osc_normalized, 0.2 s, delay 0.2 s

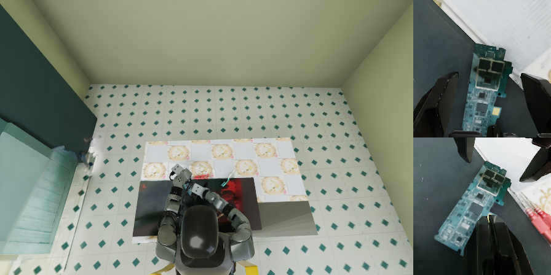R 309 70 24, 48 71 -52, 87 -47 16, 0. L 352 124 29, 14 16 -98, 71 -70 -1, 60. Camera 3 -8 1156, 50 0 -87, 0 -100 0

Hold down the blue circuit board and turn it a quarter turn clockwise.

[0.000, 0.000, 0.000, 0.002, -0.003, -0.001, 0.99, -0.002, -0.001, 0.002, 0.000, 0.000, 0.000, -0.51]
